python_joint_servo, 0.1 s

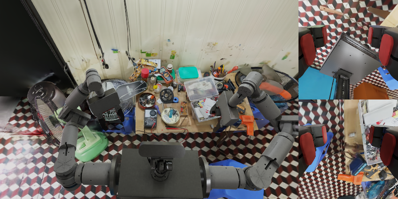R joints 4 47 30 -94 91 118 -43, 398 -388 199, 11 0 -99, 99 5 11, 106. L joints -158 -76 135 -91 -77 126 -101, 377 304 173, -16 -10 -98, 51 -86 0, 106. Camera -133 34 1333, 52 2 -85, 3 -100 -1
right.servo_j([0.073, 0.812, 0.517, -1.638, 1.580, 2.064, -0.759])
right.gripper.move(0.106)
left.servo_j([-2.758, -1.323, 2.361, -1.587, -1.349, 2.197, -1.755])
left.gripper.move(0.106)

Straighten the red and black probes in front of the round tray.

right.servo_j([0.072, 0.784, 0.518, -1.614, 1.571, 2.067, -0.817])
